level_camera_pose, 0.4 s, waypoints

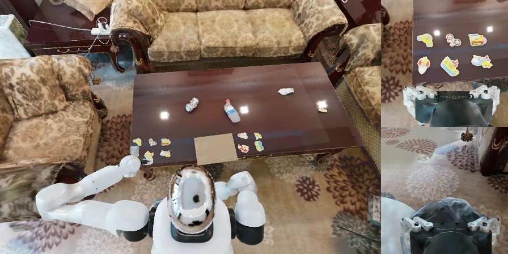R -192 1568 243, -72 67 -17, -24 -2 97, 100. L -311 1311 508, 0 91 42, 100 1 0, 101. Camera 1929, -1 87 50, 100 1 0
R452892311428567483476498597100 L422828377500591542600501500101

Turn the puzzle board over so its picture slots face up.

R476876328417552519500466594061 L422828377500591542600500499101
